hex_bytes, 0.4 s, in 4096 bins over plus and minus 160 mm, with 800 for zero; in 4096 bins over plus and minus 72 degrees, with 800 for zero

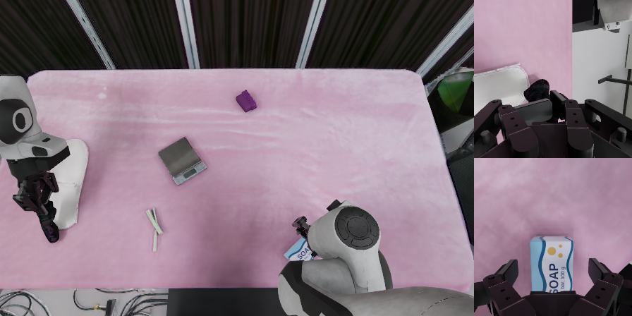R 200 807 84, 3 100 2, 67 0 -74, 85. L -492 751 165, 0 72 -70, -1 -70 -72, 1. Camera 861, 0 93 38, 100 0 0

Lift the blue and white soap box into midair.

7F37FE85A7FC8027F50008005DB7B57FF7FD7FBFFF
